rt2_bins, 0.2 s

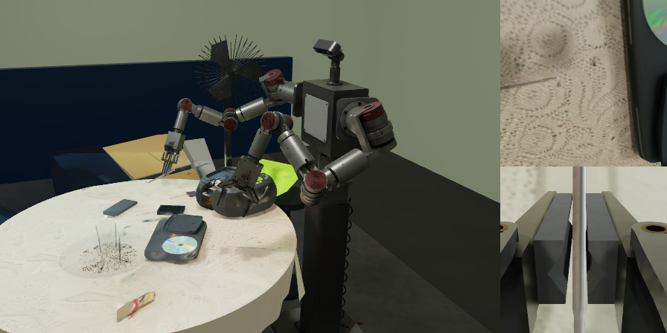R 619 -412 83, 39 28 -88, 60 -80 1, 6. L 510 308 177, 39 -6 -92, 79 -49 37, 82. Camera 930 1682 870, -32 -88 -34, -94 34 0

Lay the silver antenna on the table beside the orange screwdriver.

0 129 124 106 128 128 126 255 130 143 124 110 130 167 1
